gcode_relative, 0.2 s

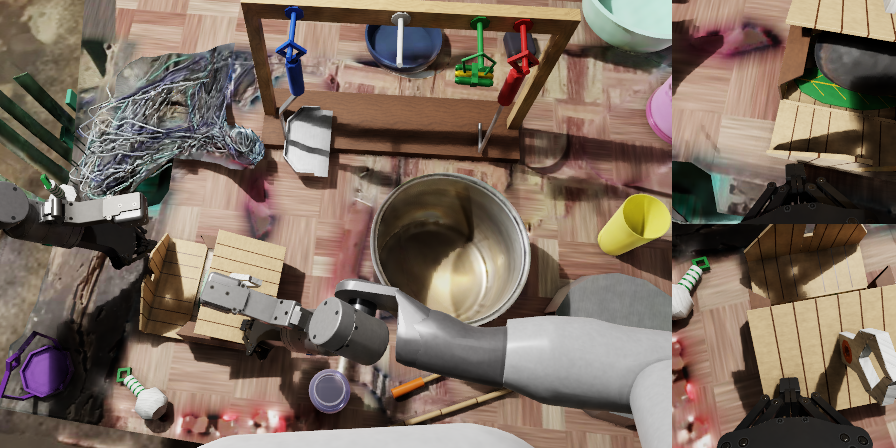R 296 150 88, 19 58 -79, 95 -31 0, 0. L 437 312 57, 7 -57 -82, -99 -11 0, 0. Camera 127 20 967, 35 -1 -94, -2 -100 0

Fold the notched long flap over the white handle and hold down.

T1 G91 G1 X2.3 Y12.2 Z-3.0 A0.8 B-0.1 C-0.2 S0.4
T2 G91 G1 X-2.5 Y-12.0 Z10.3 A-0.7 B0.2 C-1.1 S0.0
